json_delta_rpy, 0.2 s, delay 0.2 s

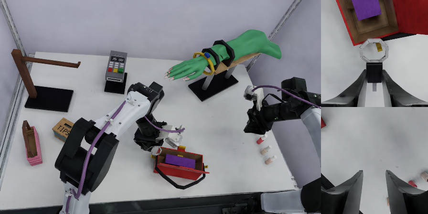R 275 -298 193, 35 44 -83, 77 -64 -1, 35. L 242 60 106, -29 -43 -86, -87 49 5, 23. Camera -118 200 859, 56 -21 -80, -11 -98 18

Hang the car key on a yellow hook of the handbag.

{"left": {"position": {"x": -0.8, "y": 2.4, "z": -6.3}, "rotation": {"roll": -0.1, "pitch": 0.2, "yaw": -0.5}, "grip": 0.00}}
